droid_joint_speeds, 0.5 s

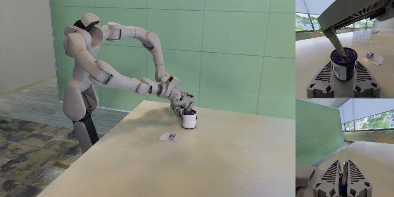R joints 3 -43 -110 -112 84 10 -29, 605 124 180, 68 64 -35, 64 -76 -14, 35. L joints -11 55 143 -93 -76 -34 3, 588 105 50, 64 -64 -42, -71 -70 -1, 93. Camera 967 -1668 838, -32 88 -34, 94 34 0

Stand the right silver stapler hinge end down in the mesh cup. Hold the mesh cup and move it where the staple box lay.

[-0.51, 0.10, 0.04, 0.42, -0.48, 0.52, 0.10, 0.75, 0.00, 0.00, 0.00, 0.00, 0.00, 0.00, 0.00, 0.27]
